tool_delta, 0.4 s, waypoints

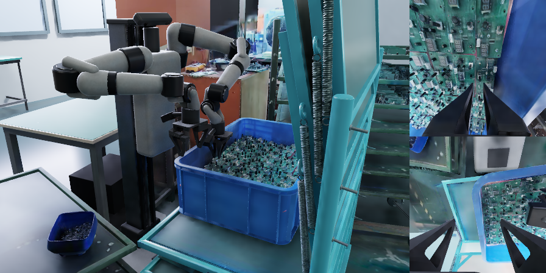R -45 403 991, -1 100 -1, 59 2 81, 89. L 46 503 1171, 0 100 0, -90 0 44, 19. Camera 666, 0 34 94, 100 0 0

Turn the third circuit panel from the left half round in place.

L497503528500500500501
